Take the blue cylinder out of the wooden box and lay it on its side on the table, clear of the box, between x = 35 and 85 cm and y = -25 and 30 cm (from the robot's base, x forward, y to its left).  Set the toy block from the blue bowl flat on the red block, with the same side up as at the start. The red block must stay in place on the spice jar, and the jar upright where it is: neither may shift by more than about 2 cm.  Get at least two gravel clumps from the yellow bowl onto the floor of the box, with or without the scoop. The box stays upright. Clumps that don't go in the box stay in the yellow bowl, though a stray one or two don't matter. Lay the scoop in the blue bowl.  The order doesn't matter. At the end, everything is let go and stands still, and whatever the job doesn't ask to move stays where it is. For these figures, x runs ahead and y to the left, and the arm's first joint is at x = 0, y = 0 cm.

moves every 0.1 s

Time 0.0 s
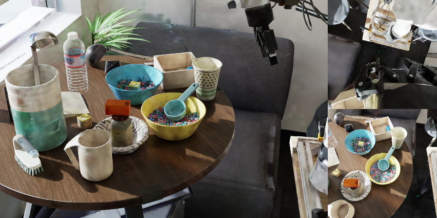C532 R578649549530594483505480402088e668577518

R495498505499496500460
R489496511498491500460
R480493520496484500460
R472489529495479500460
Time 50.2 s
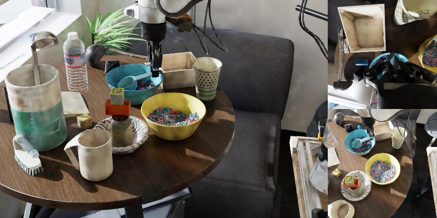C532 R494665562500600500519500402021e605571527

hold
hold
hold
hold
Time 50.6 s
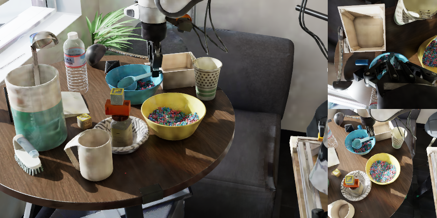C532 R494665562500600500520500402021e605571527

hold
hold
R501500500500500500519
R501500500500500500519
R501500500500500500519
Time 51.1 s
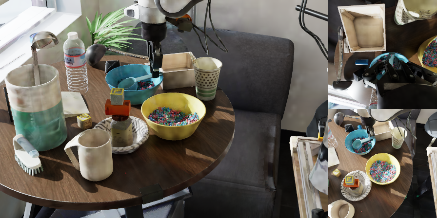C532 R494666562500600500520500402033e605571527

R500500500500500500511
hold
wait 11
R501486500500503500500
R501473500500505500500
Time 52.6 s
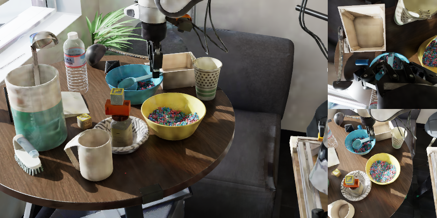C532 R494665562500600500520500402040e605571527

R503464488500512500516
R506459475500518499516
R509471462500521499513
R511484454501522498500
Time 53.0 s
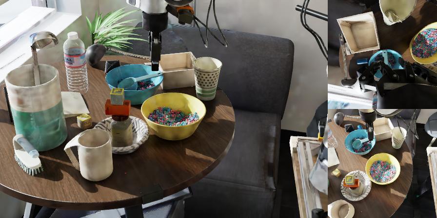C532 R493656556498600498505498400056e610570526

R513496455501521498500
R517504456502521497500
R518506458502521497500
R517506462503519498500
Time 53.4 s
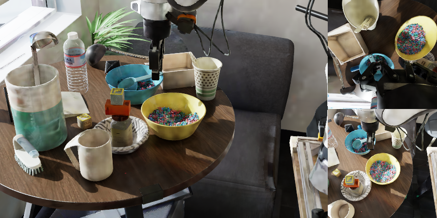C532 R496656542499600497487497401056e613569524

R516505461503520499500
R515505460504520499500
R514504462504519500500
R513504464504519500500
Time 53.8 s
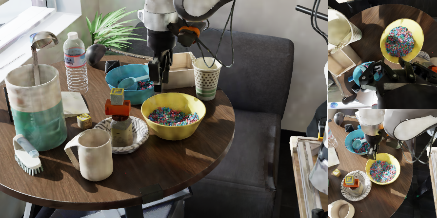C532 R499658527500600497467497406056e617568523

R512504468504518500500
R511503473504516500500
R510502478504514500500
R508501485504511500500
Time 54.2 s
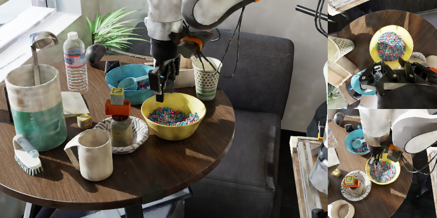C532 R501660518500600497455497411056e619568522

R507501489504509500500
R506501492504508500500
R505500493503507500500
R504500493503506500500
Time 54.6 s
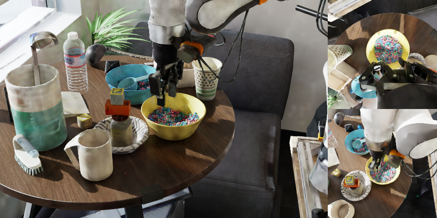C532 R503660514500600497449498414056e620568521

R504500493503506500500
R504500493503506500500
R504500492503506500500
R504499495503505501500
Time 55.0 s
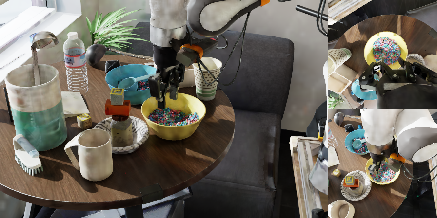C532 R503661511501600497445498416056e620568521

R503499498503504501500
R503498501503503500500
R503498502503502500500
R503498502503502500500
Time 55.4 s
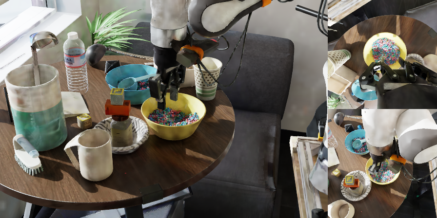C532 R503661510500600497444498417056e621568521

R503499502503502500500
R503499502503502500500
R502499502
R502499502
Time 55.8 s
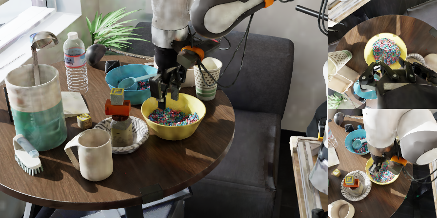C532 R504661510500600500443499418056e621568521

R501500502
hold
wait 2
R500512500
R500523500
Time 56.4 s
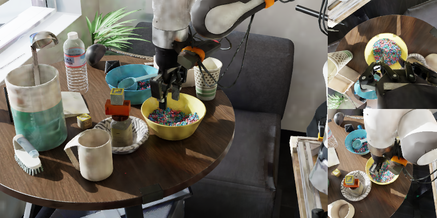C532 R505662511500600500443500418056e621567521

R499523499
R497526499500501500500
R495526499
R494525499
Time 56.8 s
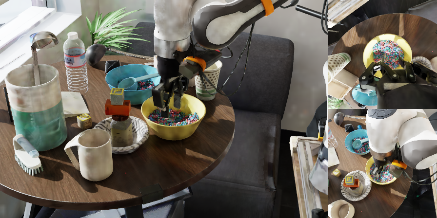C532 R506668511501600500442501418056e620568521

R493523499
R493520499
R493517499
R493515499
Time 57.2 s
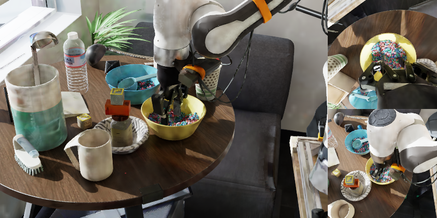C532 R506673510501600500442501418056e619568520

R494514500
R494514500
R494514500
R494511499
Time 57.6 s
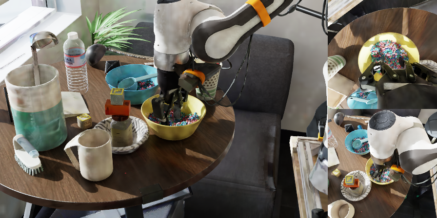C532 R506676511501600500442501419056e618568520

R493508499
R493505499
R493504499
R493504499
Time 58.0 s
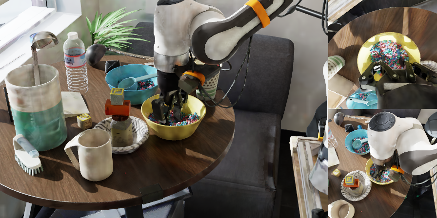C532 R506677510501600500442501419056e617568520

R493504499
R494504500
R496503500
R497501500
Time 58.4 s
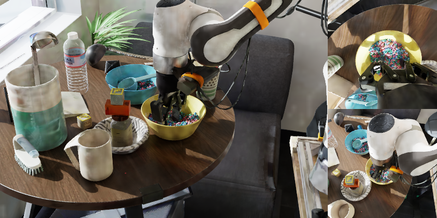C532 R505678511500600500442501419056e616568520

R497499499
R497498498
R497498498
R498499498
R499499499
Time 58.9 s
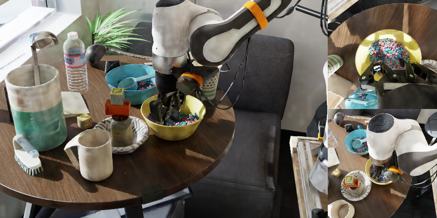C532 R504678511500600500442500419056e616568520

hold
R500500499500501500460
R500500499500501500460
R501500499500501500460
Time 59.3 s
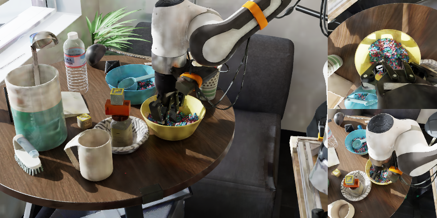C532 R504678510500600500442500419037e616568520

R501500500500500500460
R502501501500500500467
R503502501500500499474
R503502501500500499474
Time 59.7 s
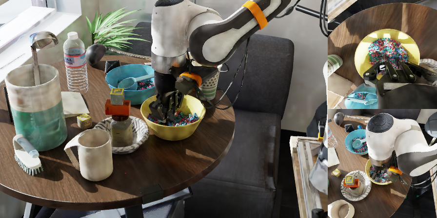C532 R504677510500600500441500419025e616568520

R503502501500500500474
R503501501
R503501501
R503501501
R503501501
R503501501
R503501501
R503501501
R503501501
R502501501
R502501501
R502501501
R502501500
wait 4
R501488500500499499490
R500475500500498499490
R500452500500496499490
R498431500500494500490
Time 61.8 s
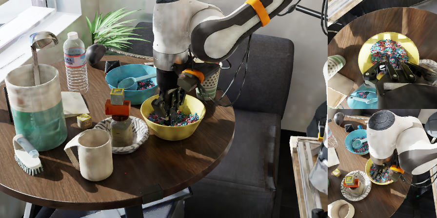C532 R505673510501600500442501419025e618568520

R493423514499490501490
R491426528500486501490
R489447541500484500490
R487467548500483500490
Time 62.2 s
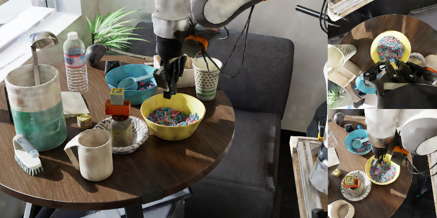C532 R505656518499600499451499413025e623567522

R486482550501483499490
R487489536501487499490
R486490535501487499490
R484489537502486499490
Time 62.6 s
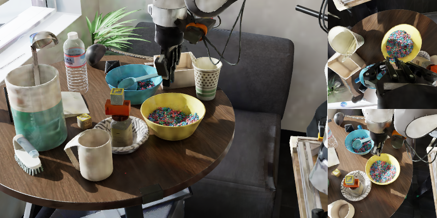C532 R504655530499600499462498407025e623567523

R483488544502484499490
R484488536502488499490
R485488538502487499490
R485488540502485499490
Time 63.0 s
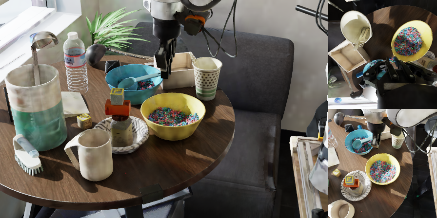C532 R502654541499600499473498404025e620568524

R485488546502483499490
R486488537502487499490
R488489539502487498490
R489490541501486498490
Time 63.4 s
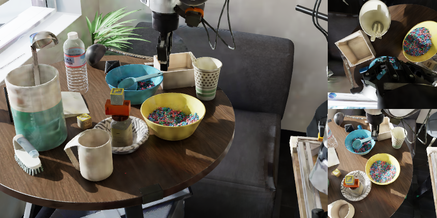C532 R501654552499600499485499401025e617568526

R490490547501484499490
R490490537501488499490
R493491537501488499490
R495492537501488499490
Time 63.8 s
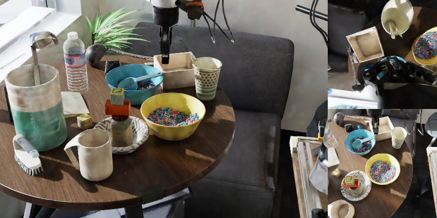C532 R502654564499600500497500400025e615569527

R498492543501487499490
R496492535500490499490
R499493536500490500490
R502495537500488500490
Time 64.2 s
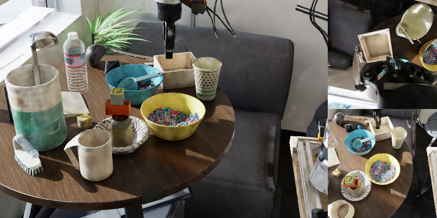C532 R505655575500600500506500400025e614569528

R505496541500487500490
R501495533500489500490
R498507526500491500490
R495519519500493501490
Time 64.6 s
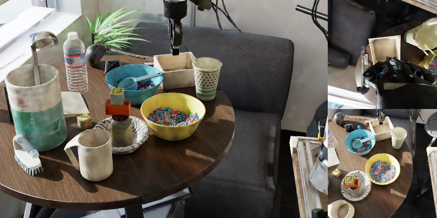C532 R509658584501600500514499401025e613569530

R493529517500493501490
R492535512500495502490
R492533508500496502490
R491527504500497502490
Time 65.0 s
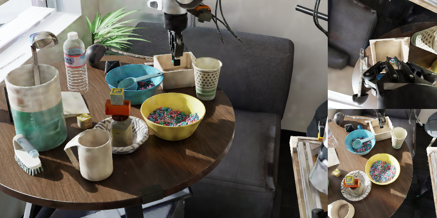C532 R511669587502600500518499402025e610570531

R490518502500498503490
R489513502500498503490
R488509503500498503490
R488507504500498503490
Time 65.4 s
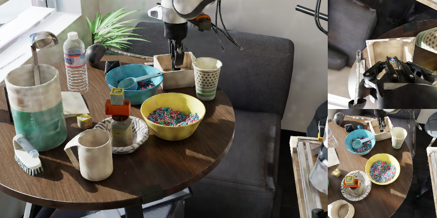C532 R511675587502600499518499402025e608571531

R488503504501498503490
R488503504501498503490
R489502504500498503490
R489503504500498502490
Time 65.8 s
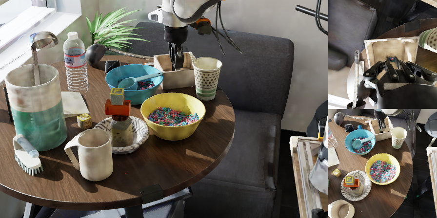C532 R511678587502600500518499402025e607571531

R489504504500498502490
R488503504500498502490
R488500504500498503490
R487497504501498503490
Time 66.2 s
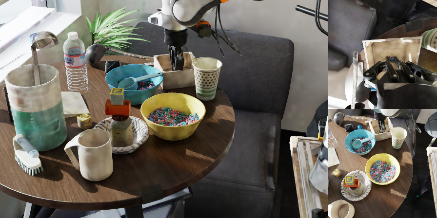C532 R511680587502600499518499402025e607571531

R488495505501498503490
R488494504500498503490
R488494504500498502490
R490495504
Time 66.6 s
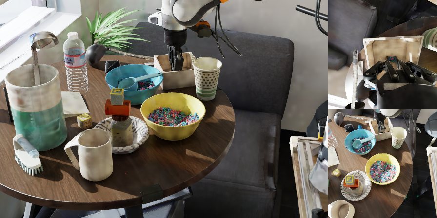C532 R510680587501600499519499402025e606571531

R492495504
R494497504
R496499503
R498501501
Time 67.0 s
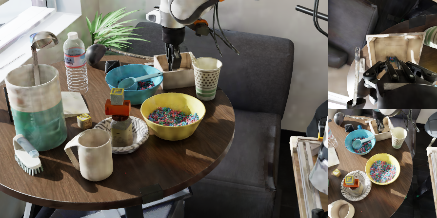C532 R508679588500600500520500402025e606572531

R500501500
hold
R502499499
R502499499
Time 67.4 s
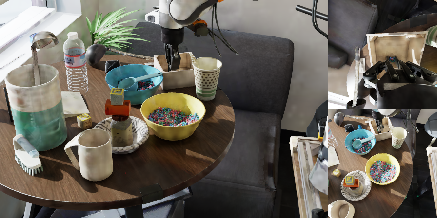C532 R507679588500600500520500402025e605572531

R502499499
R502499498
R502499499
R501499499
